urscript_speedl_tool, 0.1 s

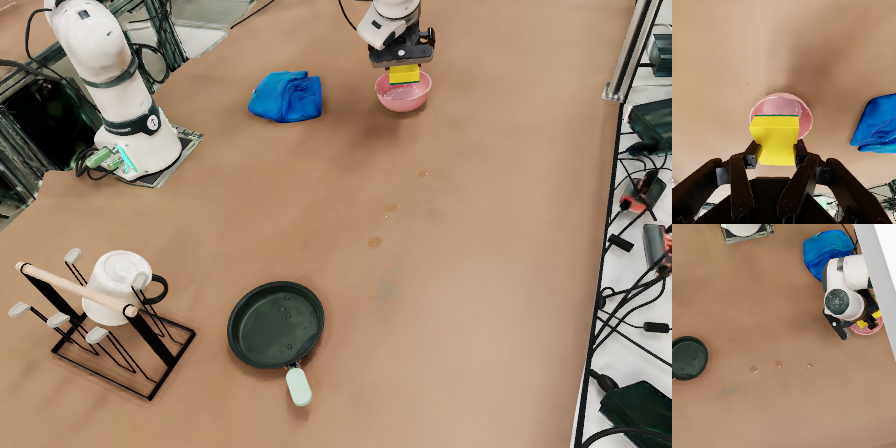R 80 616 1023, 6 87 49, -100 4 6, 48. Camera 730, -9 75 66, 99 13 0

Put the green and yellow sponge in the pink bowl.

speedl(in_tool([0.004, 0.003, 0.002, -0.03, 0.01, -0.02]), a=5)
rq_move(224)
